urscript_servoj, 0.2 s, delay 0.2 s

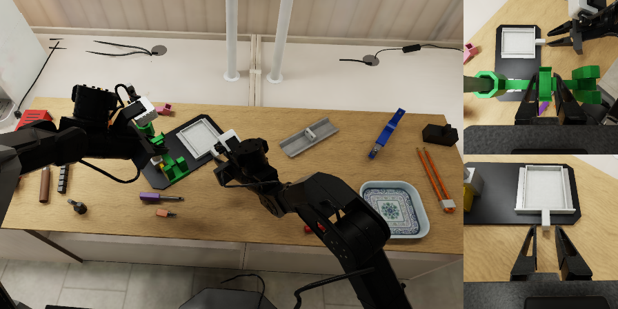R joints 39 148 -77 -37 3 -2, 463 54 77, 65 57 -50, 66 -75 0, 22. L joints -10 113 -68 9 -29 27, 398 172 214, 45 -55 -71, -76 -65 2, 18. Camera 40 -6 774, 53 4 -85, 7 -100 0
servoj([0.6830, 2.5806, -1.3485, -0.6425, 0.0473, -0.0284]) # right
rq_move(192) # right
servoj([-0.1832, 1.9773, -1.1899, 0.1565, -0.5138, 0.4737]) # left
rq_move(205) # left

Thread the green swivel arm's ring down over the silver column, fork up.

rq_move(190) # right
servoj([-0.1858, 1.9835, -1.1594, 0.1189, -0.5098, 0.4708]) # left
rq_move(243) # left
